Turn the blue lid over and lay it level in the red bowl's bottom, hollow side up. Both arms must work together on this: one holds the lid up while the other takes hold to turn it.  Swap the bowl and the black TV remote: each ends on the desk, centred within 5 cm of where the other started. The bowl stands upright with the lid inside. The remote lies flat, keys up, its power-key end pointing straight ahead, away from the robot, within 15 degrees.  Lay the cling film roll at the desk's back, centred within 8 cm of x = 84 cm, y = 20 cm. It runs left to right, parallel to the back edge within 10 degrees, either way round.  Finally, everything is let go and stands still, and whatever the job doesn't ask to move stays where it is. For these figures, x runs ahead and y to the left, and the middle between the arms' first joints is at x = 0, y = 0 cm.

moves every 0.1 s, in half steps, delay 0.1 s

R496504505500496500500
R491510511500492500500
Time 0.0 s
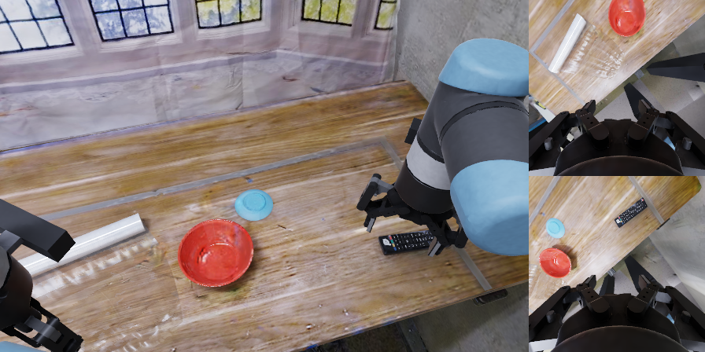C550 R548627320498600497589500455085 L430623285499600501590501457085

R472534536500476500500
R455556558500462500500
R435580584500444500500
R428590593500438500500
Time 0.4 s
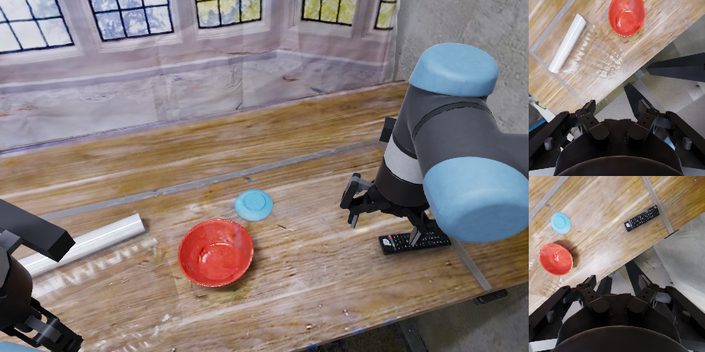C550 R543633328498600497596501471085 L430623285499600501590501457085

R421596598500432500500
R421596598502434501500
R421594598502432501500
R423594600503434500500
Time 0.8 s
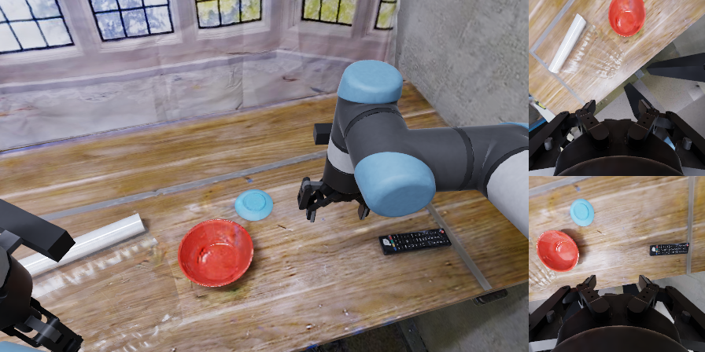C550 R529650346499600498599501512085 L430623285499600501590501457085

R421594601501432498500
R421596601501434498500
R423596600500432500500
R422594597500434500500
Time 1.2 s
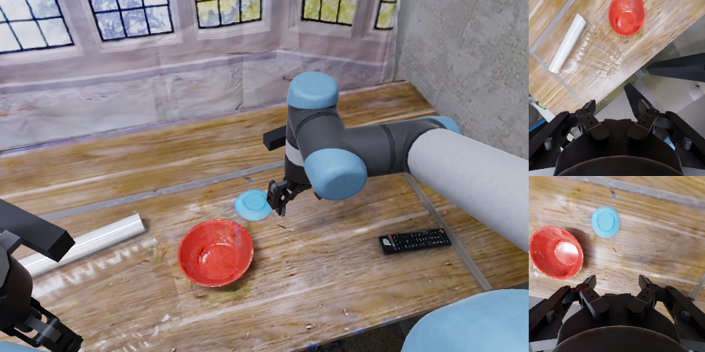C550 R514666365500600499586500552085 L430623285499600501590501457085

R432582584500442500500
R441572573500450500500
R466546544500468500500
R479528524500482500500
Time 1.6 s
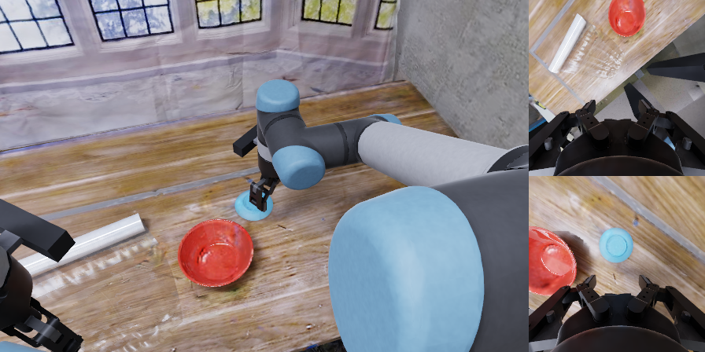C550 R503680380500600500563500578085 L430623285499600501590501457085

R494510505
R496506502
hold
R500504497
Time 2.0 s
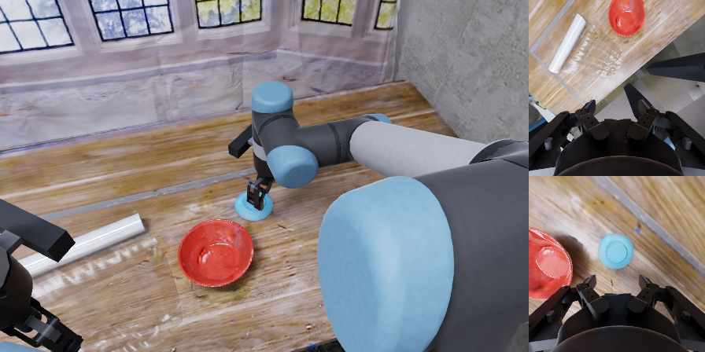C550 R501682382500600500559500581085 L430623285499600501590501457085

R500504497
R500502497
R500504497
R500504497
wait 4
R497508500500494500500
R496512502500488500500
R496534505500486500500
R498552503500490500500
R499566502
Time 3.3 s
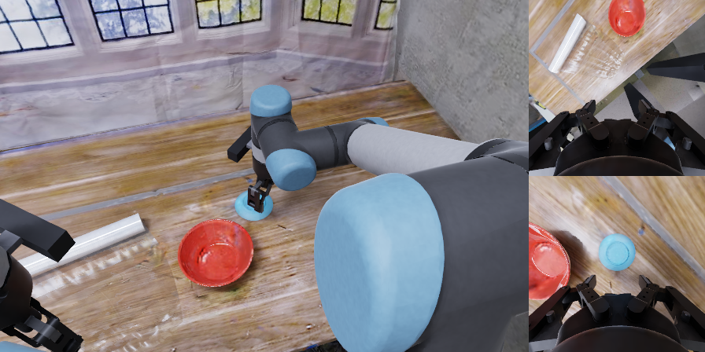C550 R501686383500600500553500585085 L430623285499600501590501457085

R500564500
R500554500
R500544500
R501528498
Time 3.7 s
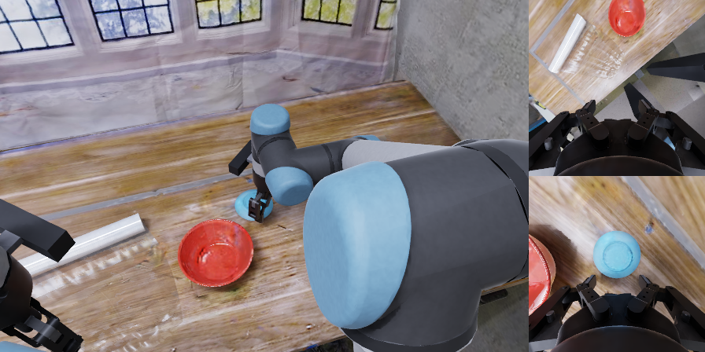C550 R500697383500600500552500585085 L430623285499600501590501457085

R500520497
R500512497
R501510498
R501504498
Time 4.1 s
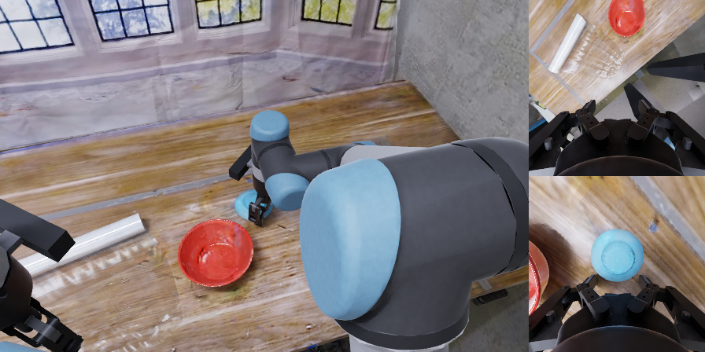C550 R500700383500600500552500585085 L430623285499600501590501457085

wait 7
R498500503
R494500505
R489500507
R487500507
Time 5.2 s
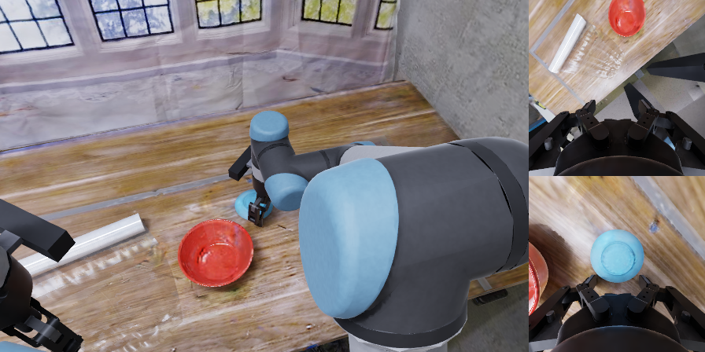C550 R500700383500600500552500585085 L430623285499600501590501457085

R487500507
R487500507
R491500505
R495500504
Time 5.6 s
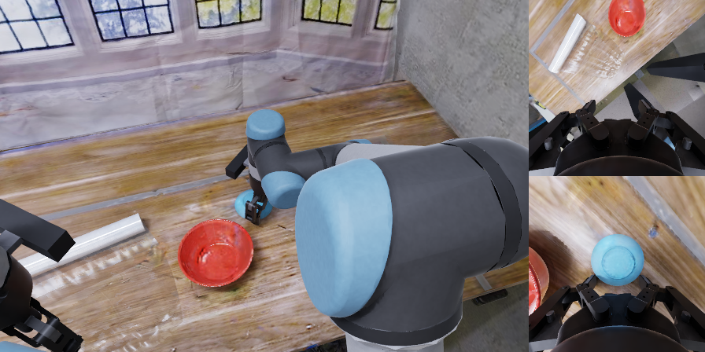C550 R498700384500600500552500585085 L430623285499600501590501457085

R496500502
R496500502
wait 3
R497500500500500500494
R497498500500498500494
R497498500500498500494
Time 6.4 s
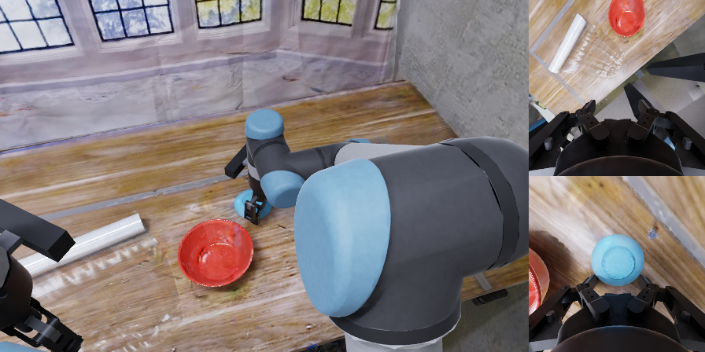C550 R498700385500600500552500585084 L430623285499600501590501457085

R498496499
hold
R500494500
hold
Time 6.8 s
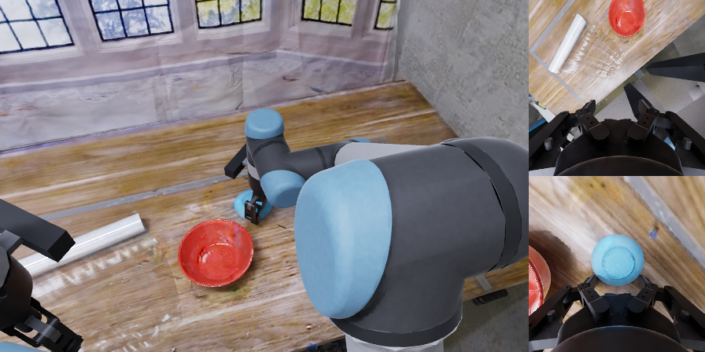C550 R498700384500600500552500586082 L430623285499600501590501457085

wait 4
R499492502
R499488502
R499466502499500502490 L504502505500498497460
R497448500499500504490 L504502511500498497460
R494430498497500513490 L516508538499492489460
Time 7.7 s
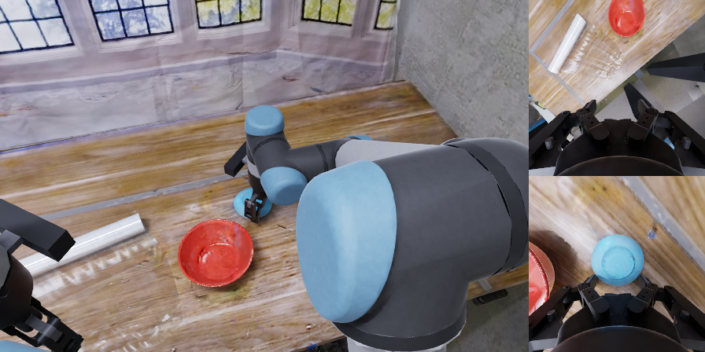C550 R498696384500600499552501586082 L430623285500600500590500457075

R491428495496500522490 L526512561499488482461
R488440493492500529490 L540520589498480473477
R486454492491500534490 L545522601498478470487
R486468489492500537490 L548524611497476468500
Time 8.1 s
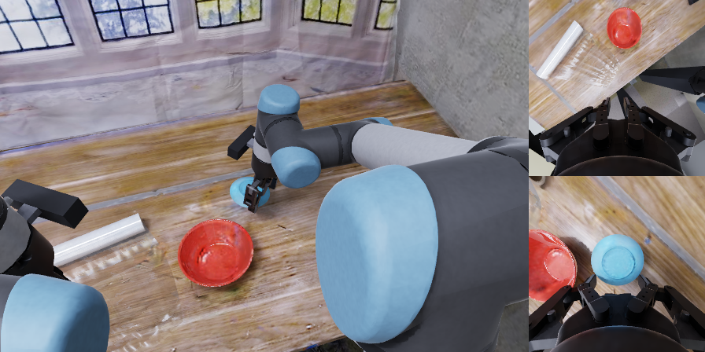C550 R496685383486599496551511585082 L436626297512599500593489465028

R486472489492498537490 L548522611499476466500
R487476487490498535490 L547522610499476466500
R489476489490498535490 L547522610497476468500
R487476487490500535490 L545524611497476468500
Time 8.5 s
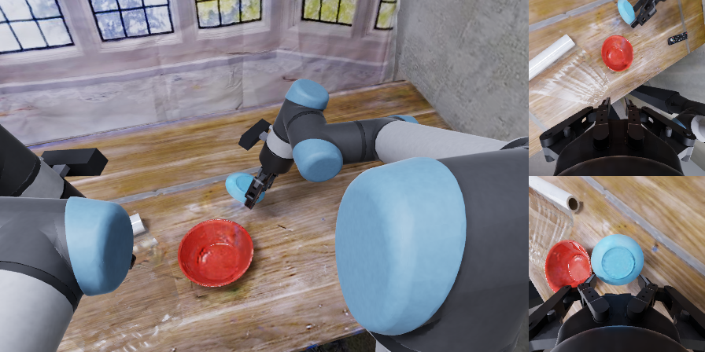C550 R493680381463592490545528585082 L445631316533595501593468479028

R487476487490500535490 L545524611499476469500
R487476487490500535490 L545522611500476467500
R489476489490498535490 L545522611497476468500
R487476487492498537490 L545522611497476468500
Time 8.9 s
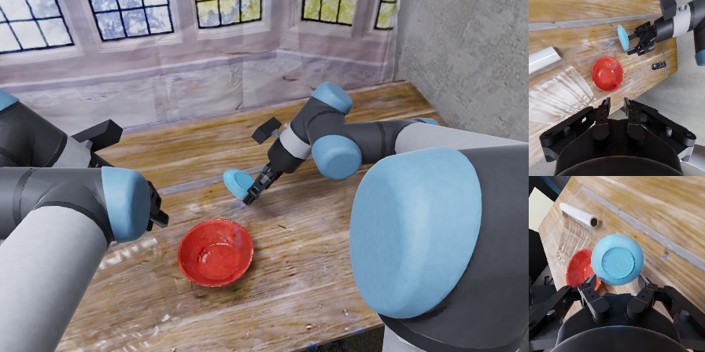C550 R490676379444581484537542583082 L454635336551586506586450493028

R487476487491498538490 L547522612497476468500
R487478487489500537490 L545522611499478466500
R489478489489500537490 L545522611497478468500
R489478489490500535490 L542522606497478468500
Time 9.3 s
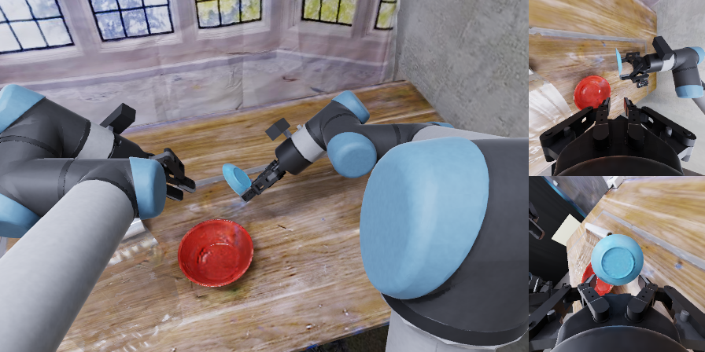C550 R487670376426564479525554580082 L462639356566574513574433506028

R489480489490498535490 L540522602498478470500
R490484490491498528490 L533516579498484476500
R492488494493500522490 L526512561498488483500
R495494496497500513490 L515506532499494492500
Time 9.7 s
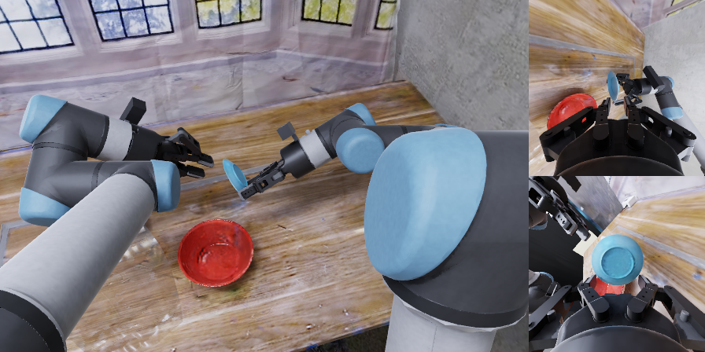C550 R485666374415547475512563577082 L469643373576562521560421515028

R498500499498500509490 L511504519499496494500
L505500506
R502504501 L505500504
R500502503
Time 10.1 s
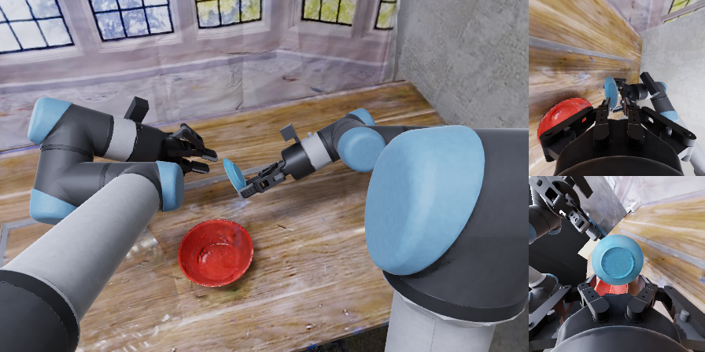C550 R485665373413542474508564576082 L470644376577559523557420517028

R502502504
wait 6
L504502501
L508504503
L519514508
L530524511
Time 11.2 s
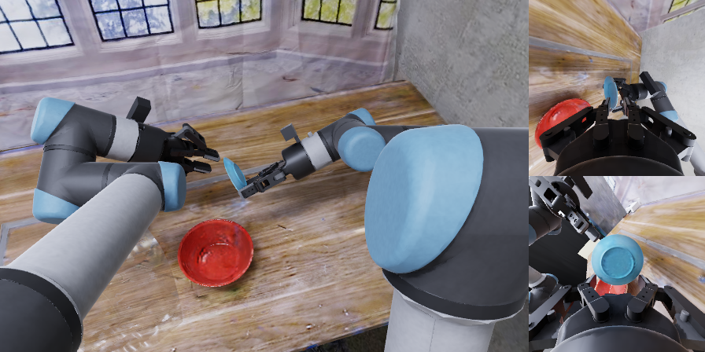C550 R485666374413542475508564576082 L471644376577559523557419517028

L533526510
L529524508
L519518505
L512514501
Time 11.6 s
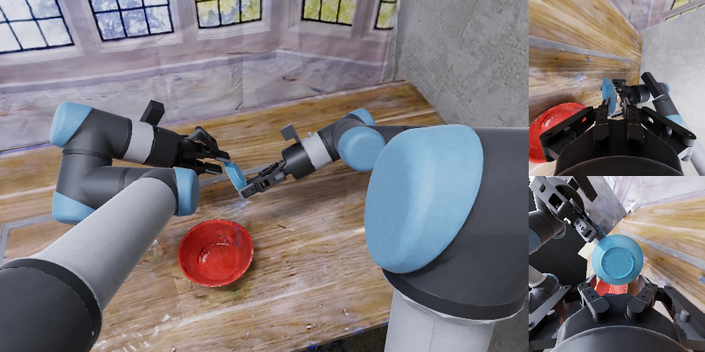C550 R485666374413542475508564576082 L477648378577559523557419517028

L503506500499500502472
L501504498500500500472
L500502500500500500474
L500502500500500500490
